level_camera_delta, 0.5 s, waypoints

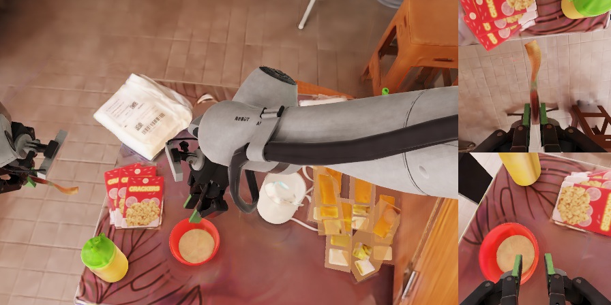R -74 770 300, -45 81 -38, -36 22 90, 28. L -377 666 325, -1 100 0, -19 0 -98, 9. Camera 849, 0 87 50, 100 0 0

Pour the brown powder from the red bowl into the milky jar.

R496500501499500501499 L500500500500500500491
